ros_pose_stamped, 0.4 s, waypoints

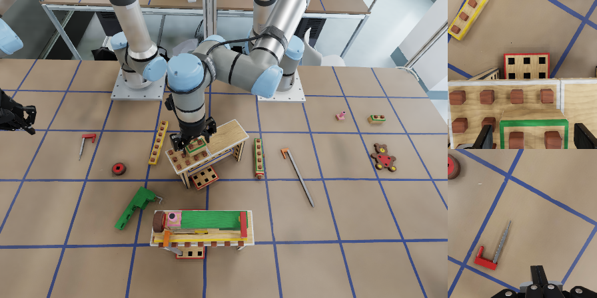R 457 -587 207, 0 0 -100, 50 -87 0, 0. L 510 -38 200, 1 0 -100, -51 86 0, 82. Camera 869 24 809, -50 5 -87, 2 100 4
right_pose: {position: {x: 0.4574, y: -0.5874, z: 0.2073}, orientation: {x: 0.966, y: 0.259, z: -0.001, w: 0.001}}
right_gripper: {position: 0.0000}
left_pose: {position: {x: 0.5097, y: -0.0381, z: 0.2002}, orientation: {x: -0.262, y: 0.965, z: 0.000, w: 0.004}}
left_gripper: {position: 0.0822}

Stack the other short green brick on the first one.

right_pose: {position: {x: 0.4574, y: -0.5868, z: 0.2073}, orientation: {x: 0.966, y: 0.259, z: -0.003, w: 0.001}}
left_pose: {position: {x: 0.5098, y: -0.0331, z: 0.2202}, orientation: {x: -0.263, y: 0.965, z: 0.001, w: 0.003}}
left_gripper: {position: 0.0873}
